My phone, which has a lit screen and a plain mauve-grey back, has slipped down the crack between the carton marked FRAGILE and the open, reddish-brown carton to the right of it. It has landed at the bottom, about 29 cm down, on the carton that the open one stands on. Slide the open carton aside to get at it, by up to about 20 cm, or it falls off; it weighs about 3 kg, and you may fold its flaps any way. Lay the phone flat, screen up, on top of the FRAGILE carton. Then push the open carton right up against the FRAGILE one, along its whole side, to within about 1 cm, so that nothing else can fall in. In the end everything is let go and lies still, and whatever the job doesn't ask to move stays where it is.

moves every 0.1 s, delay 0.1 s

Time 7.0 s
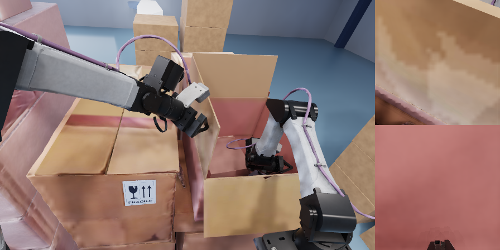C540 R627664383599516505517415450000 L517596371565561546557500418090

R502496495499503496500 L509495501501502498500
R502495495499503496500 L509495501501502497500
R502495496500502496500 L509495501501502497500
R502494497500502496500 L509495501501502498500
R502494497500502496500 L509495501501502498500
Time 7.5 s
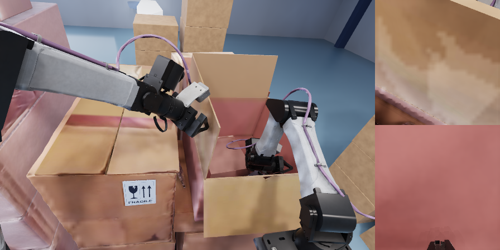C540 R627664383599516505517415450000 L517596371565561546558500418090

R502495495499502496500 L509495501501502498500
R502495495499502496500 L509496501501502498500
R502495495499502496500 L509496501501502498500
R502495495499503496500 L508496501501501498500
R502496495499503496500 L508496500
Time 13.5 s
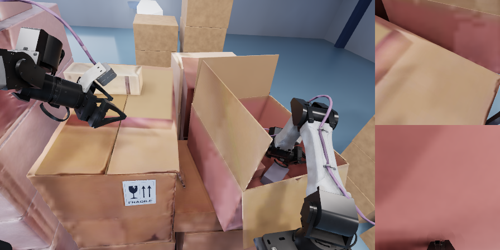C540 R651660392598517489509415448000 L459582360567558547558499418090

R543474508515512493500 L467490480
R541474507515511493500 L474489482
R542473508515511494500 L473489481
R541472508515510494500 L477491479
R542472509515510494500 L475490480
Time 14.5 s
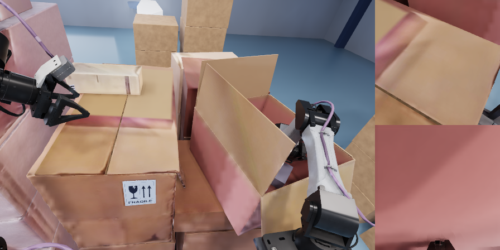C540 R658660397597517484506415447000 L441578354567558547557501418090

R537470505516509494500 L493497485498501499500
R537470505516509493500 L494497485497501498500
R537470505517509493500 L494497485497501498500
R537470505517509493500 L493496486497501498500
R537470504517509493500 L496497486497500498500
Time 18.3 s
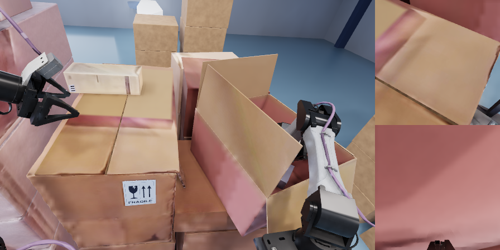C540 R659660396596521484510415449000 L437576352567558546556500417090

R466425490516497516500
R461429492517498517500
R451442486513497519500
R445453482508497521500
R443457478506497521500
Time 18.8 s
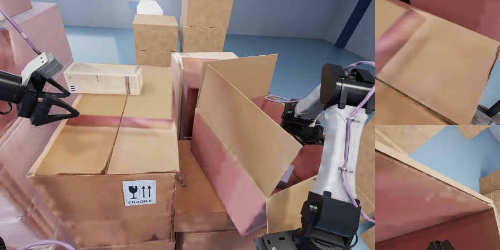C540 R649630391591540492525430433000 L437576352567558546556501417090

R442455478506498521500
R441453478506499521500
R440453478505499521500
R439455477504500520500
R438454477503500520500
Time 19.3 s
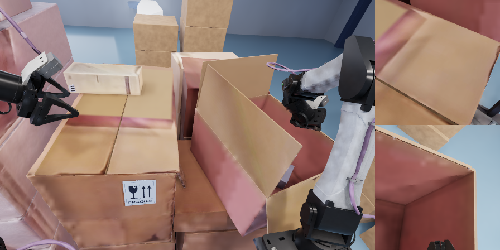C540 R630610387579561504543449425000 L437576352567558546556501417090

R438451478504501519500
R437450476505501519514
R438450473505501519510
R437453470504501518519
R437454469503502518511
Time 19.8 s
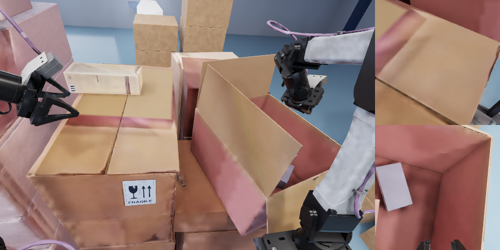C540 R607590384563576515554471421013 L437576352567558546556501417090

R435457467504502518519
R435459466504503518513
R442467465503503516519
R450473468502504515513
R456478470501504513507
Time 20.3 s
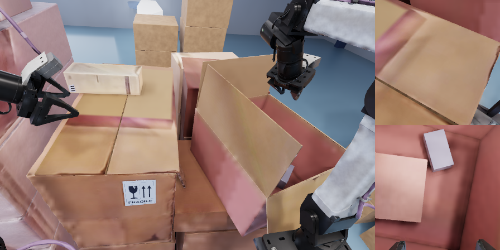C540 R583574379544586526559494419043 L437576352567558546556501417090

R469484475500504509500
R467486477501503509513
R464487477502504510513
R457485477503503512507
R466486480503503509500
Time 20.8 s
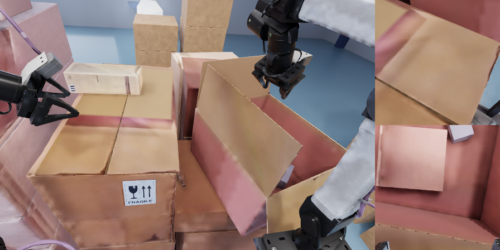C540 R568570375533590529557506418059 L437575352567558546556501417090

R467491481502504509513
R465496481501505510513
R458498481501504512507
R467498483500503509500
R467504486499505509513
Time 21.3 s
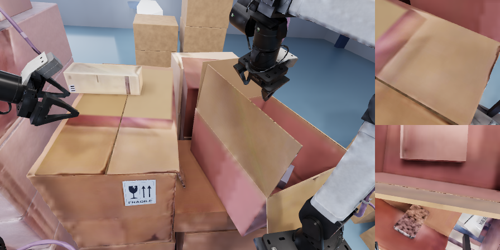C540 R553569371521592532553517417071 L437575352567558546556501417090

R466511488498506509513
R459518489497506510507
R467518490497504507500
R472527491495505506505
R475533491493506505505
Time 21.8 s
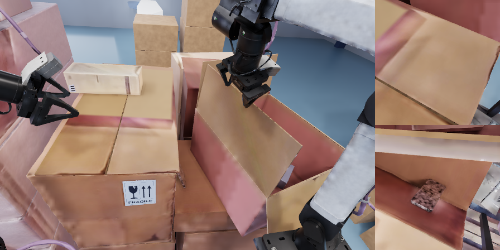C540 R540572369511594532546524415085 L437575352567558546556501417090

R472540491492506506500
R475533492493504504500
R477534492493504504500
R479536494493505505500
R479544493491506505500
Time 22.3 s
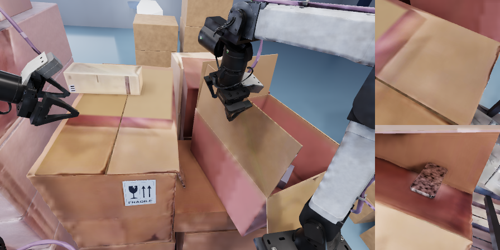C540 R532584369505596526538522410088 L437575352567558546556501417090

R483537492492504503500
R483537494492504504500
R483537495492504505500
R482544495491505505500
R486538494492504503500
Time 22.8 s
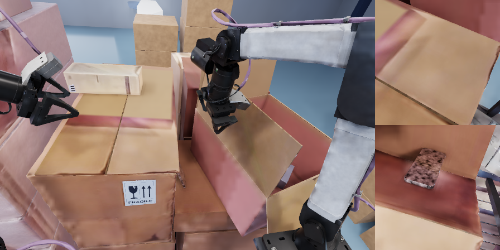C540 R526598370499598519531518407088 L437575352567558546556501417090

R486538495492505505500
R486538498492505506500
R485544499490506507500
R490535498491504505500
R489535499491504506500
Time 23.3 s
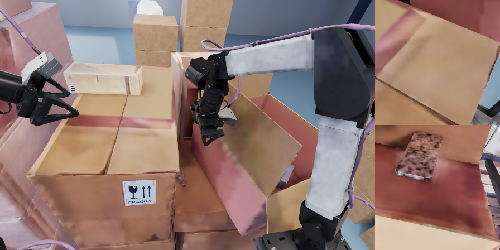C540 R521613372491599512524514404088 L437575352567558546556501417090

R486534501492504508500
R486538501491505508500
R486544502490505508500
R485545504490505510500
R486538503491504509500
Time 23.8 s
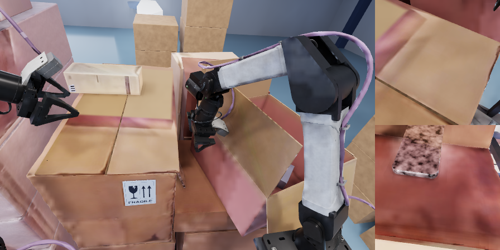C540 R516626377481598507517510402088 L437575352567558546556501417090

R485538505491504510500
R483538505491503511500
R485531503492503509500
R484531507493503510500
R483529510495503511500
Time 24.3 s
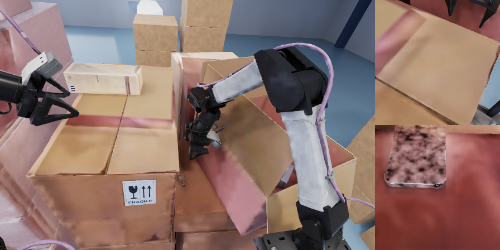C540 R513641381470595500510504401088 L437575352567558546556501417090

R484523509496502509500
R487525505495501507500
R488523503495501506500
R488523503495501506500
R492519500495501505500
